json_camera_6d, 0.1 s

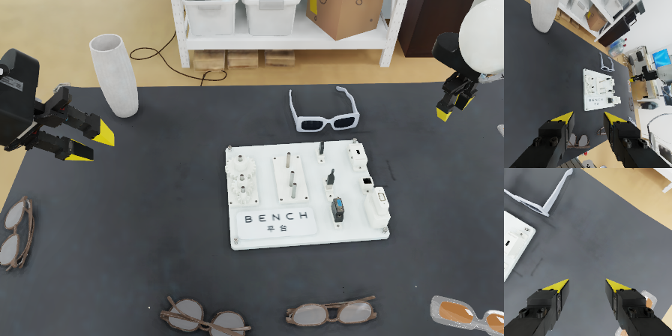R 416 -121 865, -1 62 78, 81 -46 37, 52. L -219 -31 584, 60 30 74, 78 -42 -47, 44. Camera 685, 0 -65 -76
{"right": {"position": [0.416, -0.121, 0.865], "rotation": [-0.588, -0.636, 0.500, 0.809, -0.458, 0.368], "gripper": 0.052}, "left": {"position": [-0.219, -0.031, 0.584], "rotation": [-0.169, -0.860, 0.482, 0.779, -0.416, -0.470], "gripper": 0.044}}

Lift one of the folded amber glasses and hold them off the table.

{"right": {"position": [0.490, -0.116, 0.853], "rotation": [-0.391, -0.723, 0.569, 0.921, -0.304, 0.246], "gripper": 0.052}, "left": {"position": [-0.219, -0.032, 0.584], "rotation": [-0.169, -0.860, 0.482, 0.779, -0.416, -0.469], "gripper": 0.044}}
